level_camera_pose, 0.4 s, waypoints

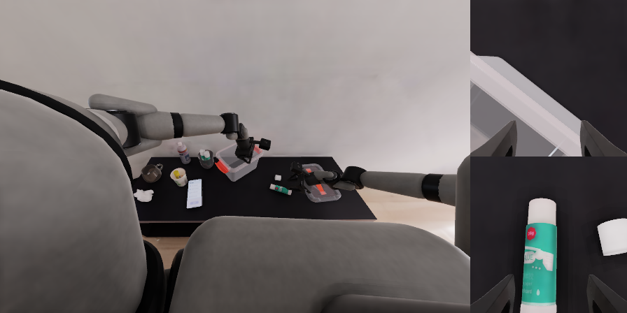R 267 556 352, -63 75 23, 32 -2 95, 46. L 69 456 429, 30 95 1, -26 10 -96, 40. Base. Camera 623, 0 72 70, 100 0 0
R567639338437575523532498595046 L517614357530595501474510404040 B500500500

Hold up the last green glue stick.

R568639337439576522533499595046 L520614357532595501474509404040
